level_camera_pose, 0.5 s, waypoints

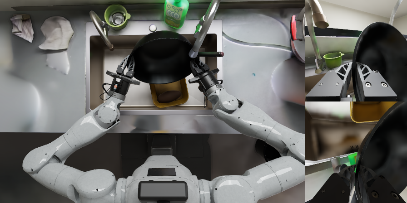R 147 999 191, -46 33 83, -88 -33 -35, 6. L -131 954 191, 33 9 94, 94 -1 -33, 7. Camera 1243, -4 100 1, 100 4 0
R537750298454533583412467465006 L467738298533509594594499467007

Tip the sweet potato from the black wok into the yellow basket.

R533748296456561566411460477000 L464739300534539586594485469000
